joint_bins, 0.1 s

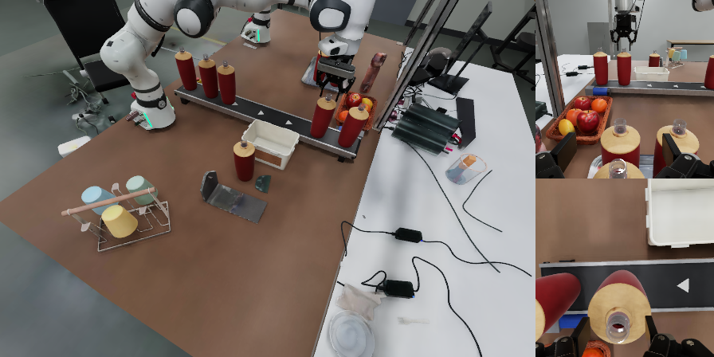R joints 17 48 4 -50 -3 98 109, 726 -287 261, 0 0 -100, -100 -3 0, 60. L joints 15 28 -8 -104 -74 100 132, 650 386 265, 9 -96 -26, -100 -10 1, 88. Camera 835 -1113 772, -22 55 -81, 89 45 6

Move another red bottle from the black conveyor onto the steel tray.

128 129 128 129 128 128 128 161 128 128 128 128 128 128 128 255
